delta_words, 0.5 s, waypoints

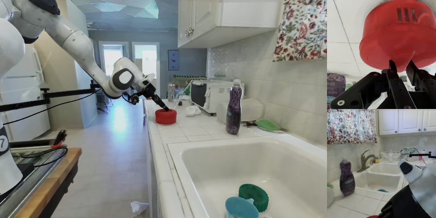R 12 217 855, 67 73 11, -18 1 98, 22. Camera 498, 0 25 97, 100 1 0

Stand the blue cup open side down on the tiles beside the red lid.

R left 1 near 1 tipaway 0 open 30
